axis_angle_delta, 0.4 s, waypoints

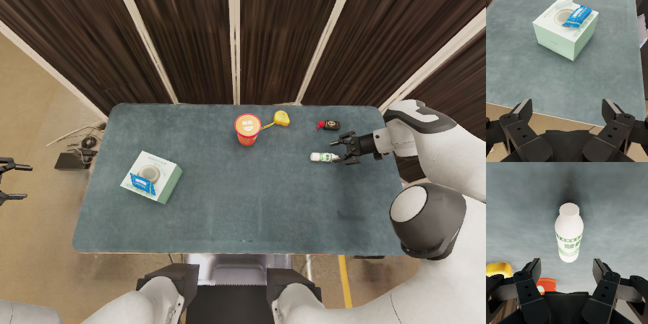R 579 -420 74, 1 71 -70, -100 0 -1, 64. L 358 665 217, 15 -63 -76, -97 -23 0, 85. Camera 228 -37 833, 35 1 -94, 4 -100 1

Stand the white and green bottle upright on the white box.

right position: -0.2 0.7 -5.0; rotation: -0.13 0.63 0.76 1.2; gripper: 6.4
left position: 0.0 0.0 0.0
